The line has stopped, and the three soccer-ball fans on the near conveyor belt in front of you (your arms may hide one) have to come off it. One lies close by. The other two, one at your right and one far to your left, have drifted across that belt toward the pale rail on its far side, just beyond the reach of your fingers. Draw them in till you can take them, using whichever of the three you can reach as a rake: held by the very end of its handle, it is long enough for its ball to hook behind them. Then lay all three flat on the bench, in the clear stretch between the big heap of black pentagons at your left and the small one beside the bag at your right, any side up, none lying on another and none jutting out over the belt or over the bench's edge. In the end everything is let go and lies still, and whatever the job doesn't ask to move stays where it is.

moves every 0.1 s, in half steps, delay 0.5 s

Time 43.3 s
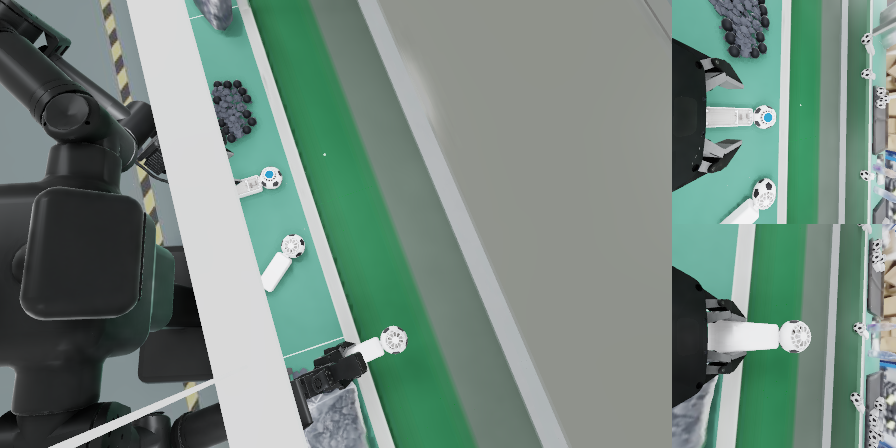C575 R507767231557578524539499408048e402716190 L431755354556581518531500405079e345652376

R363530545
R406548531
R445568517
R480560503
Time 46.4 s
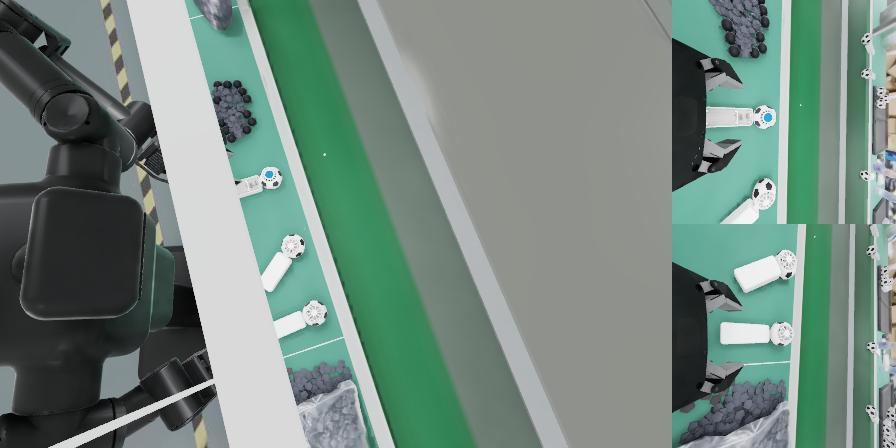C575 R461761240555579525540501408080e364701184 L431755354556581518531500405079e345652376

Re503498490
R502500496
hold
hold
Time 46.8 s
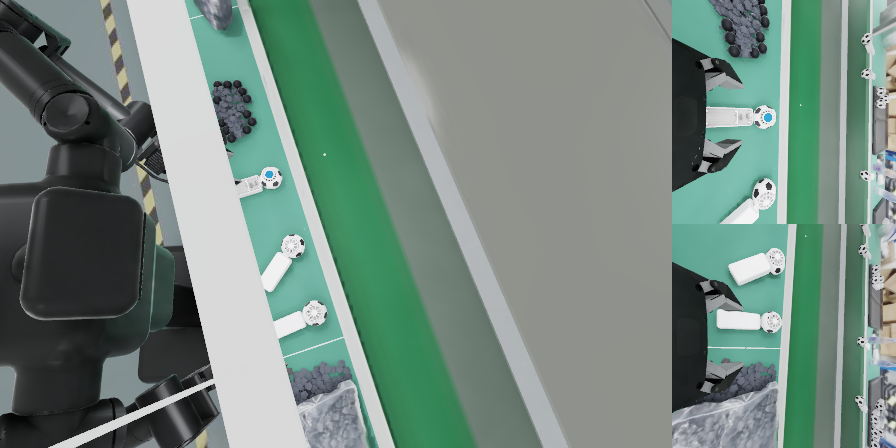C575 R466754235556579524539500408080e366702183 L431755354556581518531500405079e345652376

hold
hold
hold
hold
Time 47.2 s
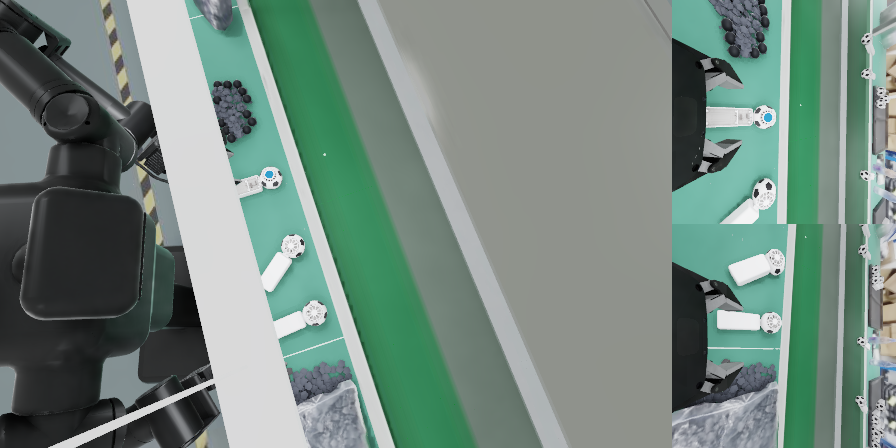C575 R466754235556579525539501408080e366702182 L431755354556581518531500405079e345652376

hold
hold
hold
hold
hold
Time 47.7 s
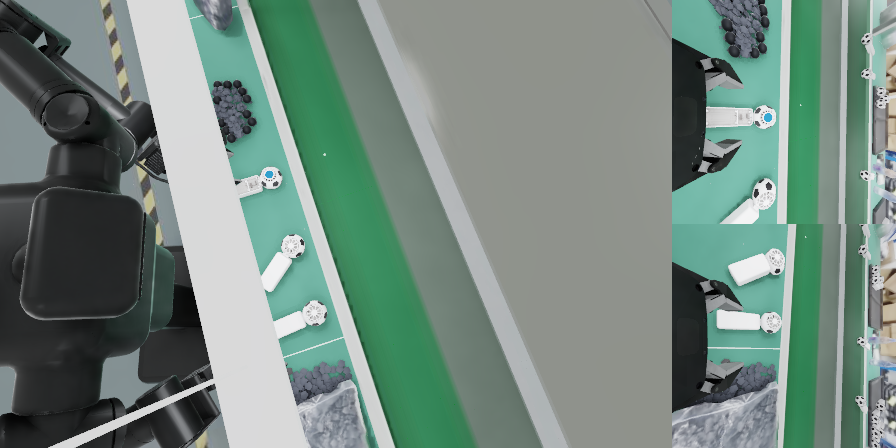C575 R466754235556579525539501408080e366702182 L431755354556581518531500405079e345652376

hold
hold
hold
hold
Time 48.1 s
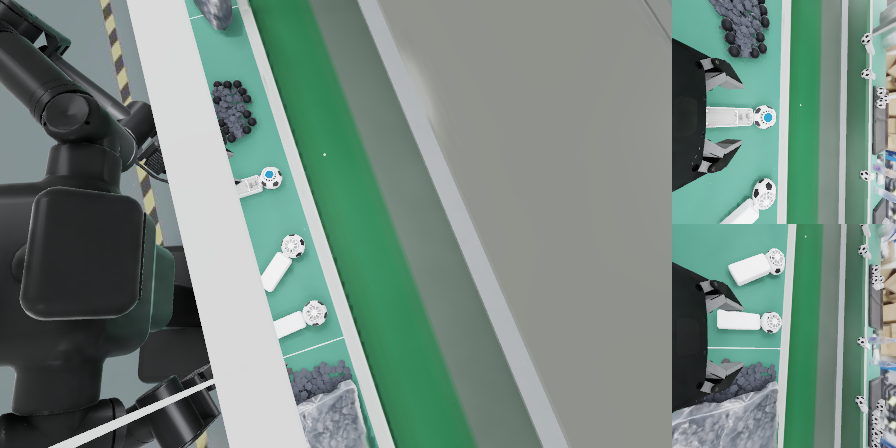C575 R466754235556579525539501408080e366702182 L431755354556581518531500405079e345652376

done
